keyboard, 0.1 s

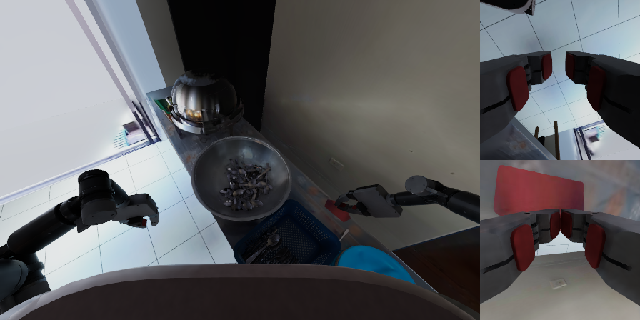R 542 859 380, -27 91 32, -62 -42 66, 14. L -417 761 252, -11 99 7, -97 -9 -21, 27. Base. Head 0 50. Camera 872, 0 77 63, 100 0 0

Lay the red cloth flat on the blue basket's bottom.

L> z6
